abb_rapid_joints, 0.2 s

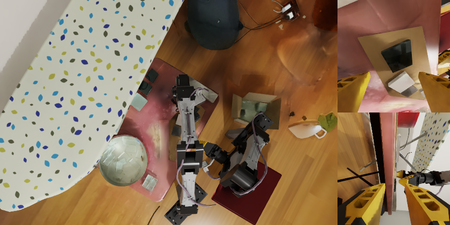R joints 96 138 13 84 88 -52, 143 -25 5, 99 14 -3, 2 5 100, 38. L joints -44 141 121 -81 7 57, 298 -83 23, -21 4 -98, -96 17 22, 93. Camera 272 81 1304, 6 -8 -99, -72 -69 1
T_ROB_R: MoveAbsJ [96.2,137.9,13.4,84.1,87.5,-52.2], vmax, fine, tool0;
T_ROB_R: g_MoveTo 37.8;
T_ROB_L: MoveAbsJ [-44.3,141.0,121.3,-81.2,7.1,57.2], vmax, fine, tool0;
T_ROB_L: g_MoveTo 93.2;

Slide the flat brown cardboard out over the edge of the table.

T_ROB_R: g_MoveTo 37.4;
T_ROB_L: MoveAbsJ [-44.6,140.7,117.0,-77.6,7.1,56.8], vmax, fine, tool0;
T_ROB_L: g_MoveTo 93.3;
